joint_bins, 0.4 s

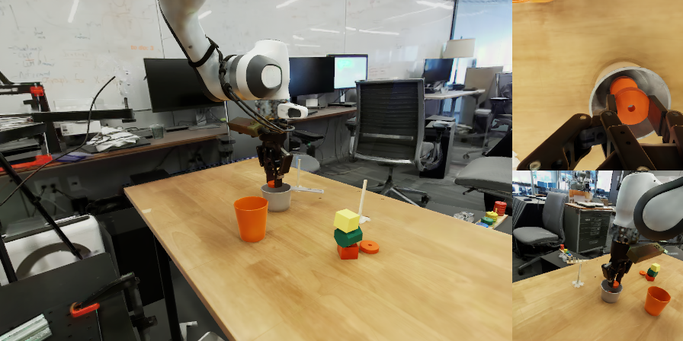R joints 23 36 -1 -102 2 137 22, 612 241 80, -1 1 -100, 3 100 1, 36. Camera 198 -342 337, 50 81 -30, 84 -54 -5

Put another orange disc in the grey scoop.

127 128 129 128 127 128 129 0
